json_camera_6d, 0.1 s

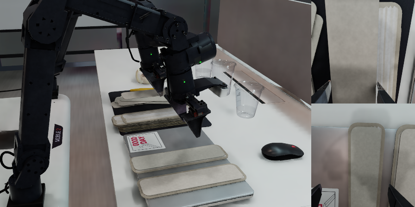R 83 51 804, 23 86 45, 30 38 -88, 81. L 7 -45 1042, 22 86 46, 30 39 -87, 56. Camera 475, 0 -92 -40
{"right": {"position": [0.083, 0.051, 0.804], "rotation": [0.926, -0.338, 0.165, 0.296, 0.383, -0.875], "gripper": 0.081}, "left": {"position": [0.007, -0.045, 1.042], "rotation": [0.926, -0.335, 0.173, 0.303, 0.390, -0.870], "gripper": 0.056}}

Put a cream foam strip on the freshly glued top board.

{"right": {"position": [0.083, 0.051, 0.804], "rotation": [0.927, -0.338, 0.165, 0.295, 0.382, -0.876], "gripper": 0.080}, "left": {"position": [0.012, -0.018, 1.024], "rotation": [0.922, -0.344, 0.180, 0.312, 0.378, -0.872], "gripper": 0.052}}
